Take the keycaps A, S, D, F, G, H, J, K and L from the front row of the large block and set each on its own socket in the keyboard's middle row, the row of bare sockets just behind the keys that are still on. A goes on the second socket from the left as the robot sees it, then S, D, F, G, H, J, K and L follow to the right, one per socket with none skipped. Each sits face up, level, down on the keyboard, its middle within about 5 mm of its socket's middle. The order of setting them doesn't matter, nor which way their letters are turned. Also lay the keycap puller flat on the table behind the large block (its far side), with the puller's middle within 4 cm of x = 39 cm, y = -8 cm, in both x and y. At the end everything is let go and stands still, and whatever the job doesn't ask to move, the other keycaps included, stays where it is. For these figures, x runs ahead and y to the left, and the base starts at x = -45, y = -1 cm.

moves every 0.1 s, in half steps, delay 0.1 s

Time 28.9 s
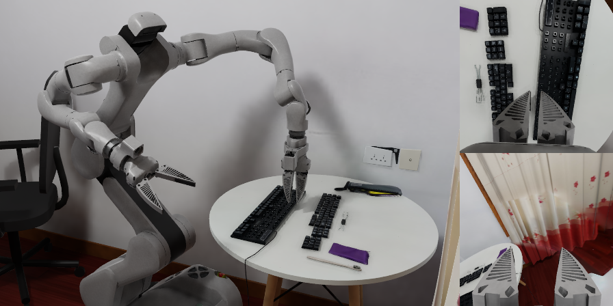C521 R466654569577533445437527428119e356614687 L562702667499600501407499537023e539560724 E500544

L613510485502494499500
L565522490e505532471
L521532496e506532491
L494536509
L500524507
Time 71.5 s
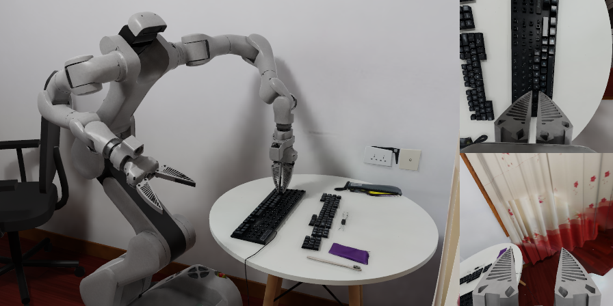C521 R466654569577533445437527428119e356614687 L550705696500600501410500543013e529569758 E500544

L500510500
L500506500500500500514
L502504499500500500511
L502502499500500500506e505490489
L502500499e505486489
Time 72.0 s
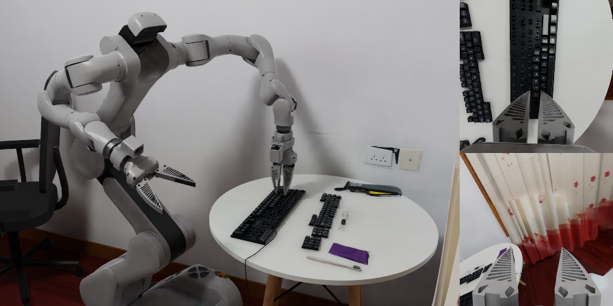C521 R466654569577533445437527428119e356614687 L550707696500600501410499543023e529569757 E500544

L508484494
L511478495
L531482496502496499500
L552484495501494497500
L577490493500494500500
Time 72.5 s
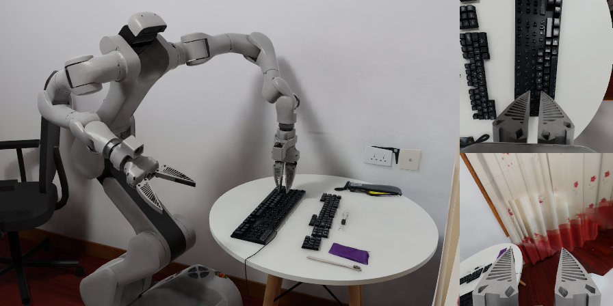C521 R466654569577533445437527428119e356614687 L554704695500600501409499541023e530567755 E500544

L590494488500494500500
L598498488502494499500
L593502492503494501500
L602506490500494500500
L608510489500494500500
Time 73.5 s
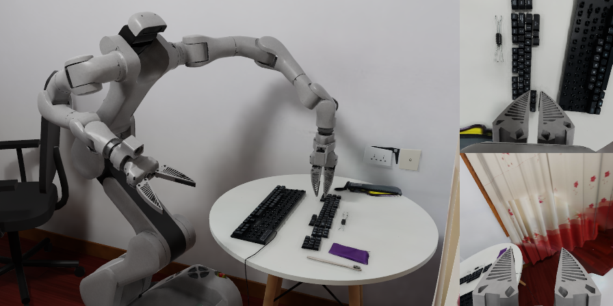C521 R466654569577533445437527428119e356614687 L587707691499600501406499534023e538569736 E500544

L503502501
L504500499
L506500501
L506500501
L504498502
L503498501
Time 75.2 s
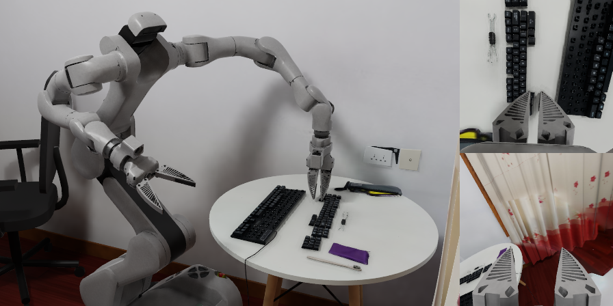C521 R466654569577533445437527428119e356614687 L584710691500600500406500534023e538569737 E500544

L513490501
L526496500
L519510497
L504522499
L498518501500500500495
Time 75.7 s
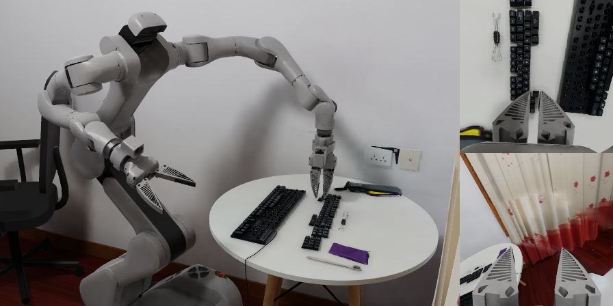C521 R466654569577533445437527428119e356614687 L587709691500600501406500534023e538569736 E500544

L498508501500500500495
L500504500500500500494
L500502500500500500494
L500502500500500500494
L500502500500500500495
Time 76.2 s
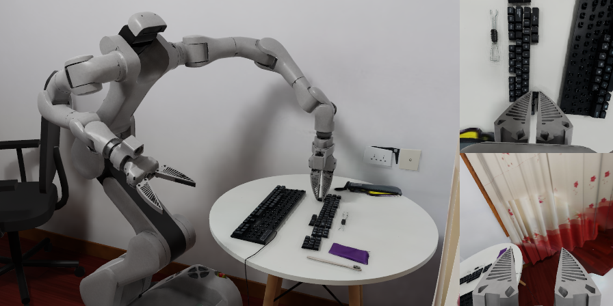C521 R466654569577533445437527428119e356614687 L587711691500600501406500534013e538570735 E500544

L500502500500500500495
hold
L500500500500500500507
L498492501
L497484502
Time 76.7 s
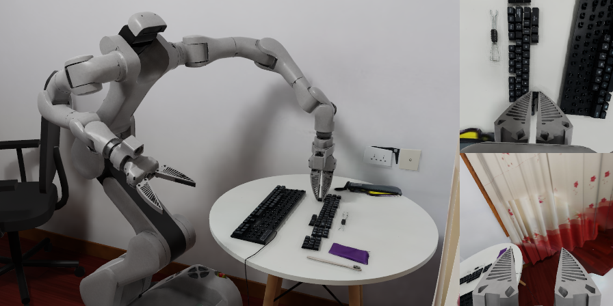C521 R466654569577533445437527428119e356614687 L587711691500600500406500534013e538570736 E500544

L486468507503502501500
L477456513502504499500
L451450516499506498500
L424452524500506500500
L411464525500504500500
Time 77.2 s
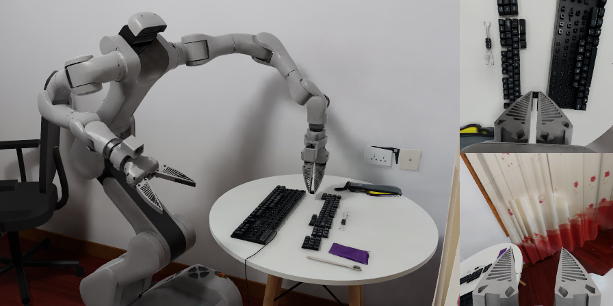C521 R466654569577533445437527428119e356614687 L577703693499600501407499538013e535566745 E500544

L410476523499504498500
L404490525499506498500
L402498526499506498500
L442512514
L485524503
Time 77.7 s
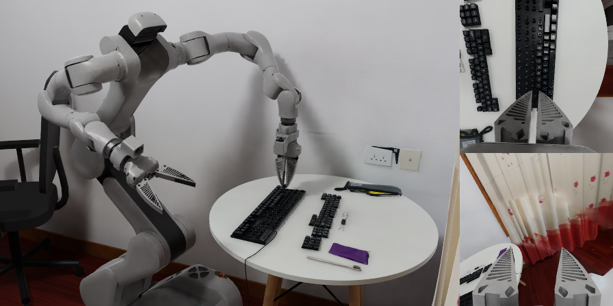C521 R466654569577533445437527428119e356614687 L553700700499600501410499543013e526566761 E500544

L501524504
L499518503
L500508500
hold
hold
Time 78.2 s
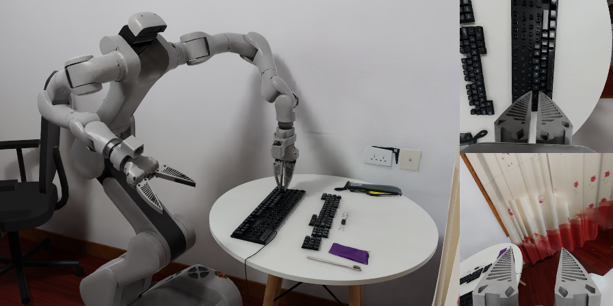C521 R466654569577533445437527428119e356614687 L552704700500600501410499543013e527567761 E500544

hold
L502506499
L502512499
L500512500
L498510501
L500506500500500500514
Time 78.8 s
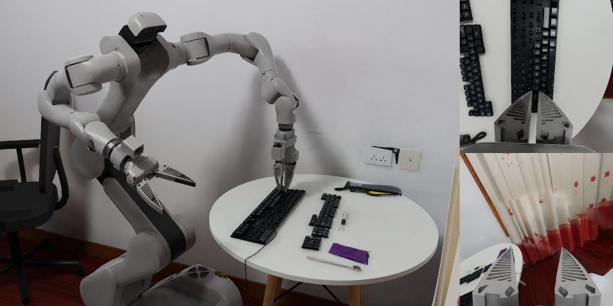C521 R466654569577533445437527428119e356614687 L552706700500600501410499543013e527568760 E500544

L500504500500500500511e507488488
L500502500500500500506e507486488
L508492494
L508486494
L508482497
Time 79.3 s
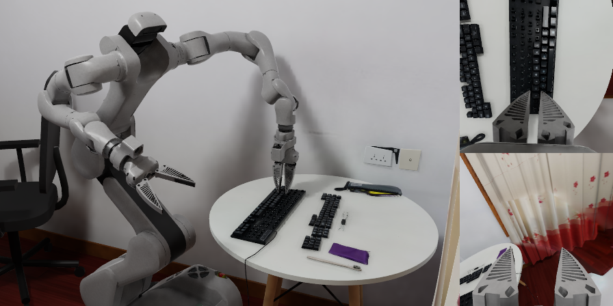C521 R466654569577533445437527428119e356614687 L552706700499600501410499543022e529566758 E500544

L531482496501496497500
L550484493501494497500
L574490492500494500500e522476457
L585496491501494502500e527478446
L607490484501494497500
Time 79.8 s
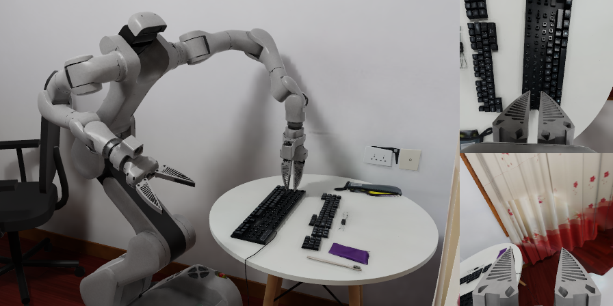C521 R466654569577533445436527428119e356614687 L563703698499600501408499539022e531563753 E500544

L596500489502494499500
L598508492503494501500
L604510491501494502500
L560524496
L516536502
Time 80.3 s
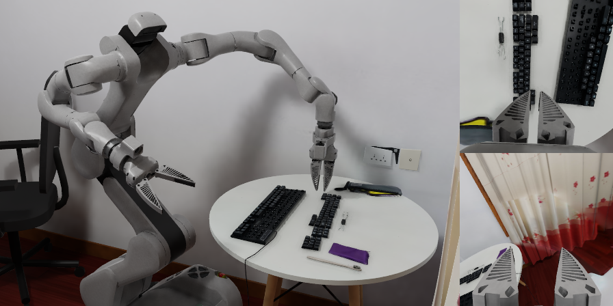C521 R466654569577533445437527428119e356614687 L589703694500600500406500534022e537564738 E500544

L499528503
L501518502
L503508501
hold
hold
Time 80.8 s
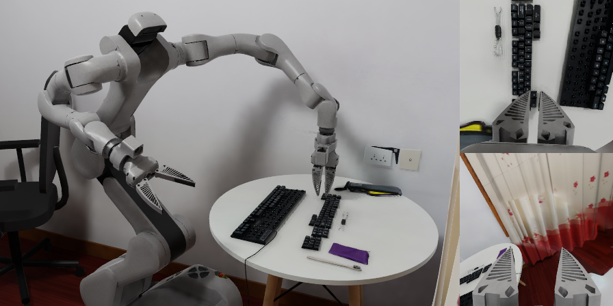C521 R466654569577533445437527428119e356614687 L589708694499600501406499534022e538567735 E500544

hold
L498506504
L496510508
L490510507
L486512507
L484510508
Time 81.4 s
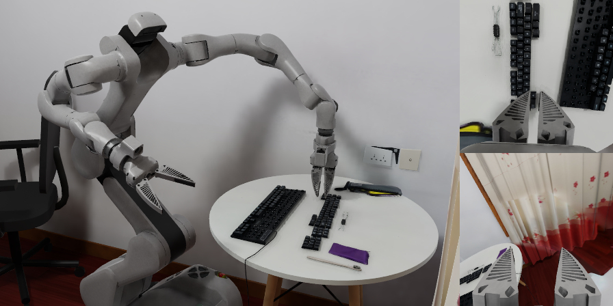C521 R466654569577533445437527428119e356614687 L588709695500600500406500534022e538567735 E500544

L483504511
L486494512
L494486509
L514490503
L527496497
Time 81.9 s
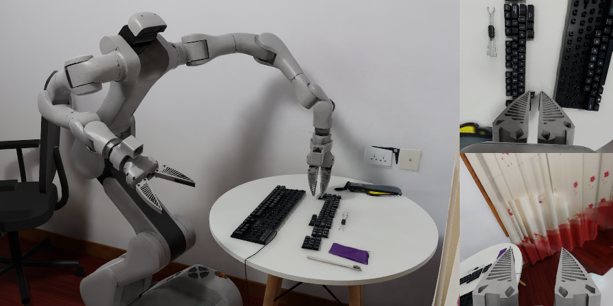C521 R466654569577533445437527428119e356614687 L586709695499600500406499534023e538566737 E500544

L517508496
L503520501
L498516501500500500495
L500508500500500500495
L500502500500500500494
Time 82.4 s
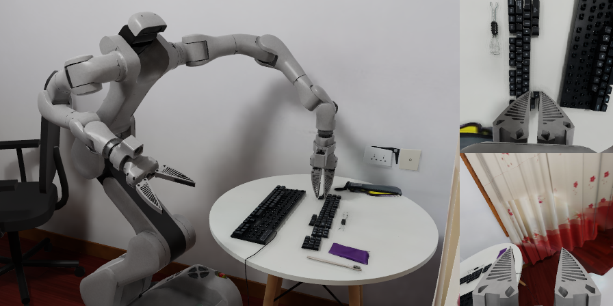C521 R466654569577533445437527428119e356614687 L589711695500600501406499534019e538568735 E500544

L500500500500500500494
L500500500500500500494
L500500500500500500495
L500500500500500500495
L498492501500500500495
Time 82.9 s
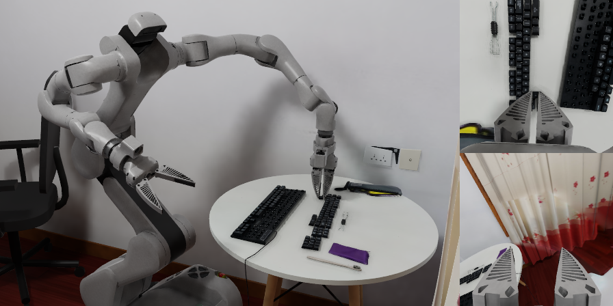C521 R466654569577533445437527428119e356614687 L589711695500600501406499534013e538568735 E500544

L496484501500500500507
L486468504502502499500
L476456511502504499500
L451452516502506499500
L429454523502506499500
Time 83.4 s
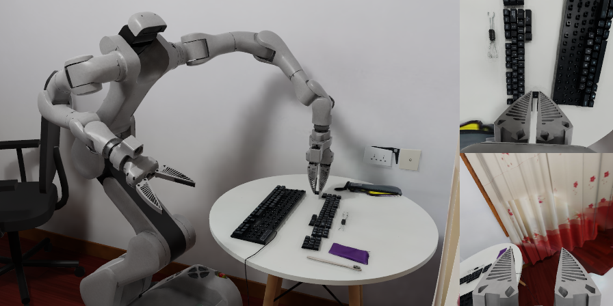C521 R466654569577533445437527428119e356614687 L583705696499600501407499537013e536564741 E500544

L415464523499506498500
L412474523496506498500
L406488522497504499500
L403498521499504498500
L445512510
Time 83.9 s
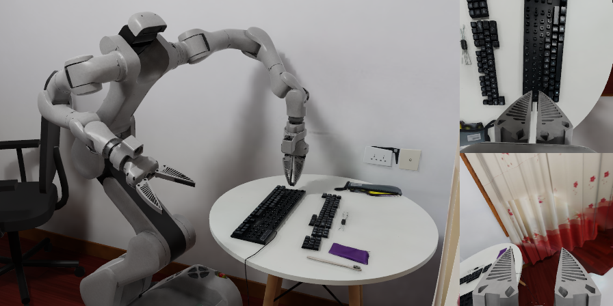C521 R466654569577533445437527428119e356614687 L559700704499600502410499543013e527563759 E500544

L486522497
L502524503
L500518507
L501510502
L501504502e504492492
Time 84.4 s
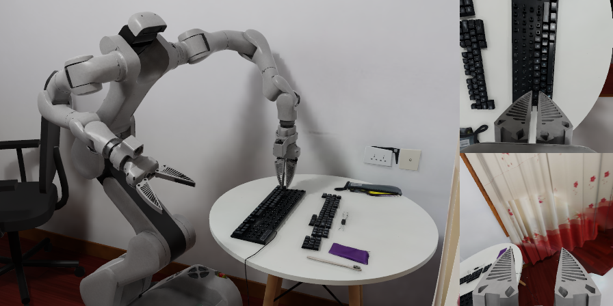C521 R466654569577533445437527428119e356614687 L554704704500600501410500543013e525565762 E500544

hold
L511494495
L506498498
L504500499
hold
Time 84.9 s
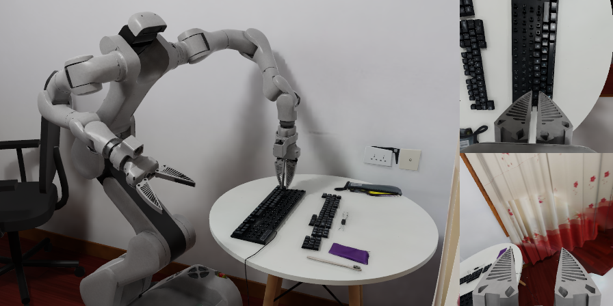C521 R466654569577533445437527428119e356614687 L554704704500600501410500543013e526564761 E500544

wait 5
L500506500
L501510502
L498512501
L499510498
L499506498500500500514e509484484
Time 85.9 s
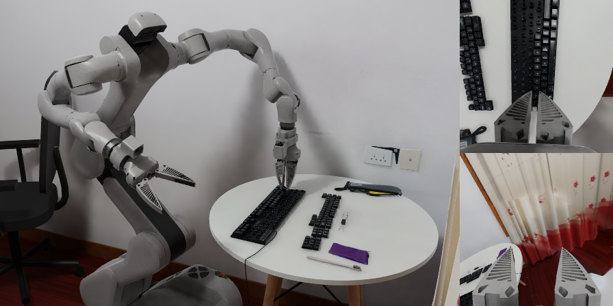C521 R466654569577533445437527428119e356614687 L555706705500600501410500543013e526564760 E500544

L499502498500500500511e508480483
L503494498500500500507
L497496499
L502488499
L505482497
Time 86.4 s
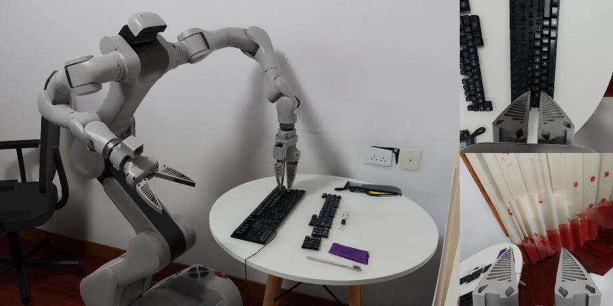C521 R466654569577533445437527428119e356614687 L554706705500600501410500543022e527562758 E500544

L509462489500500500528
L509446484500500500528e494470502
L514434481499500498515
L518426476
L514440481
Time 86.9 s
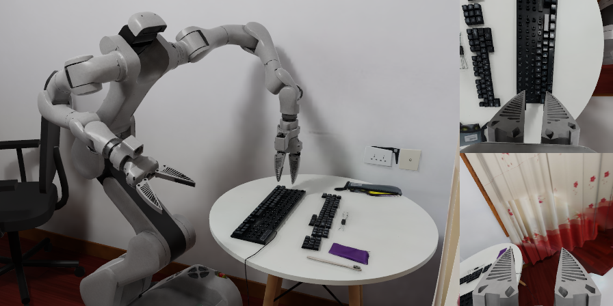C521 R466654569577533445437527428119e356614687 L555695702499600501410498543050e526557759 E500544

L511454488
L507472493
L506484494
L501492497
L500496500
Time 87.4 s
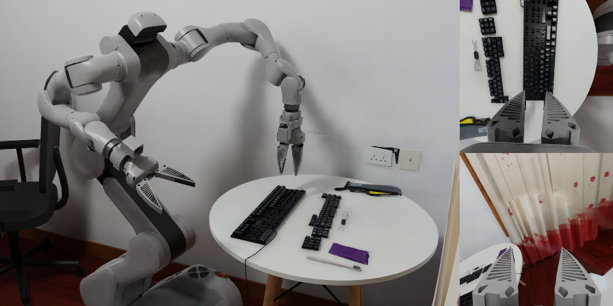C521 R466654569577533445437527428119e356614687 L557687699500600501410499543050e524554760 E500544

hold
hold
hold
hold
hold
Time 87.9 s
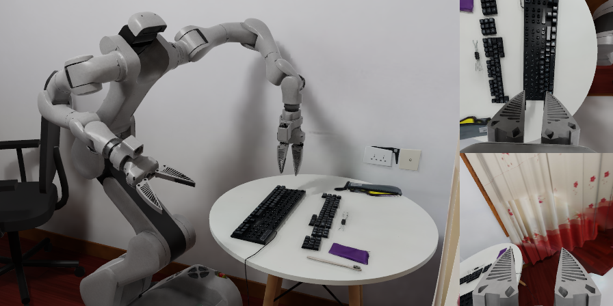C521 R466654569577533445437527428119e356614687 L557687699500600501410499543050e524553760 E500544

hold
hold
hold
hold
hold
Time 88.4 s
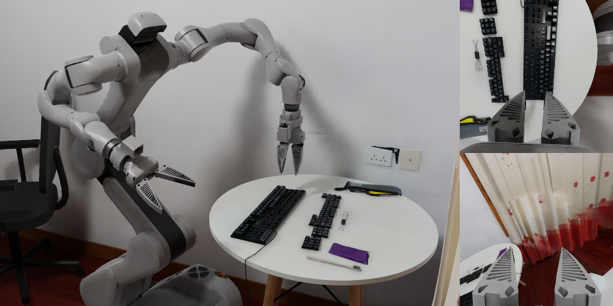C521 R466654569577533445437527428119e356614687 L557687699500600501410499543050e524553760 E500544

hold
hold
hold
